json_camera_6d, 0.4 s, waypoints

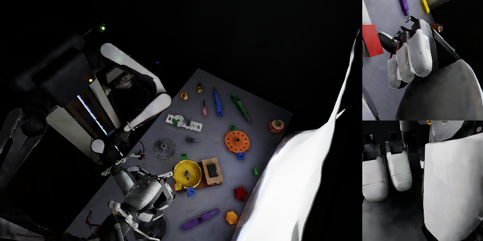R -51 248 619, 46 42 79, -40 89 -24, 42, tips 9 103 79, 8 36 85, 20 74 15, 38 74 5, 55 71 -2. L -133 250 826, 50 34 80, 34 77 -54, 16, tips 24 -91 73, 22 -47 75, 18 -72 14, 37 -71 3, 52 -70 -7. Camera 951, 0 -49 -87
{"right": {"position": [-0.051, 0.248, 0.619], "rotation": [0.798, 0.202, -0.568, -0.395, 0.887, -0.239], "gripper": 0.042, "thumb": [0.009, 0.103, 0.079], "index": [0.008, 0.036, 0.085], "middle": [0.020, 0.074, 0.015], "ring": [0.038, 0.074, 0.005], "little": [0.055, 0.071, -0.002]}, "left": {"position": [-0.133, 0.250, 0.826], "rotation": [0.797, -0.537, -0.275, 0.336, 0.774, -0.536], "gripper": 0.016, "thumb": [0.024, -0.091, 0.073], "index": [0.022, -0.047, 0.075], "middle": [0.018, -0.072, 0.014], "ring": [0.037, -0.071, 0.003], "little": [0.052, -0.070, -0.007]}}

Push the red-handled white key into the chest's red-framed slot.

{"right": {"position": [-0.051, 0.248, 0.619], "rotation": [0.797, 0.203, -0.569, -0.396, 0.887, -0.238], "gripper": 0.049, "thumb": [0.009, 0.103, 0.079], "index": [0.008, 0.037, 0.085], "middle": [0.020, 0.074, 0.015], "ring": [0.038, 0.074, 0.005], "little": [0.055, 0.071, -0.002]}, "left": {"position": [-0.148, 0.301, 0.845], "rotation": [0.845, -0.416, -0.337, 0.217, 0.841, -0.495], "gripper": 0.000, "thumb": [0.024, -0.091, 0.073], "index": [0.022, -0.047, 0.075], "middle": [0.018, -0.072, 0.014], "ring": [0.037, -0.071, 0.003], "little": [0.052, -0.070, -0.006]}}
